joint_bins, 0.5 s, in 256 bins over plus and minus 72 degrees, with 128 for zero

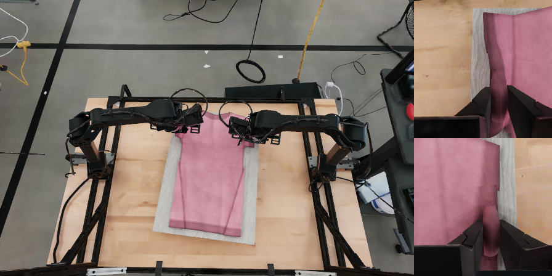R joints -12 98 74 -65 19 85, 127 -171 124, 33 -6 -94, -15 -99 1, 12. L joints 15 103 89 -69 -24 -68, 151 131 170, 42 -1 -91, -8 -100 -3, 12. Camera -293 11 1046, 41 1 -91, 1 -100 0

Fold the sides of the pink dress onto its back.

128 128 128 128 128 128 0 122 148 155 122 128 136 0
